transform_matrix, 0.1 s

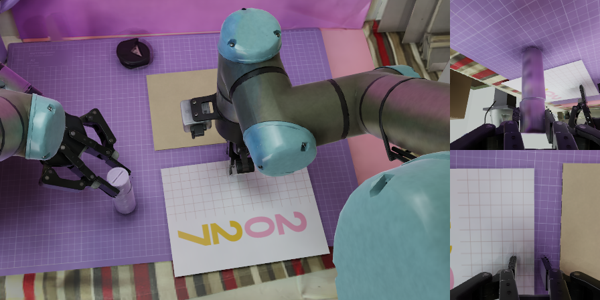R 435 -77 21, 0 0 -100, 99 10 0, 33. L 365 110 101, -43 -76 -49, 87 -49 0, 31. Camera 1 14 847, 48 -8 -88, -7 -100 5
right matrix: -0.100 0.995 0.002 0.435 0.995 0.100 -0.002 -0.077 -0.002 0.001 -1.000 0.021; gripper: 0.033
left matrix: 0.247 0.870 -0.427 0.365 0.428 -0.494 -0.757 0.110 -0.869 0.004 -0.494 0.101; gripper: 0.031

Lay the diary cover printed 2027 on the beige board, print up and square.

right matrix: -0.100 0.995 0.001 0.435 0.995 0.100 -0.002 -0.077 -0.002 0.001 -1.000 0.017; gripper: 0.000
left matrix: 0.247 0.869 -0.429 0.365 0.430 -0.495 -0.756 0.109 -0.869 0.002 -0.495 0.098; gripper: 0.000
